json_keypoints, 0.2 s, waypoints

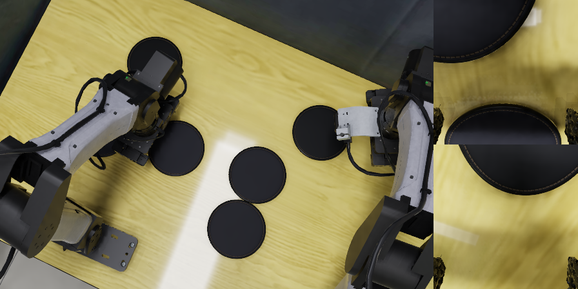R 394 -211 58, 1 -1 -100, 91 41 1, 94. L 231 195 23, 0 -1 -100, 100 -8 0, 94. Camera 62 -20 1059, 19 8 -98, 40 -92 0
{"right": {"points": [393.2, -210.1, 177.6, 342.4, -234.2, 57.3, 446.3, -187.3, 58.0]}, "left": {"points": [230.7, 196.2, 143.3, 287.9, 189.9, 23.6, 174.3, 199.6, 23.1]}}

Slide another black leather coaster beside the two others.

{"right": {"points": [394.6, -210.5, 178.5, 343.7, -234.7, 58.2, 447.1, -186.7, 58.8]}, "left": {"points": [229.5, 194.6, 137.3, 286.1, 189.7, 17.2, 172.4, 198.2, 17.4]}}
